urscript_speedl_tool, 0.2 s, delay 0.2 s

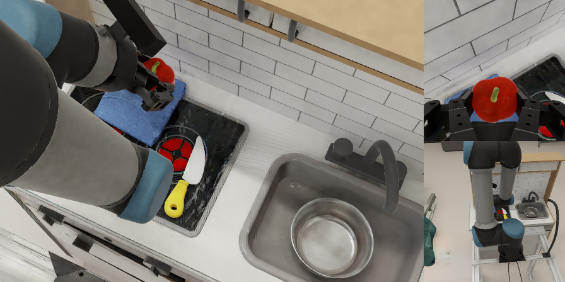R -79 813 432, 41 86 28, 56 0 -83, 39. Camera 945, 0 93 38, 100 0 0

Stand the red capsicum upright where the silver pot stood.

speedl(in_tool([-0.087, 0.039, -0.029, -0.17, -0.08, 0.30]), a=5)
rq_move(255)
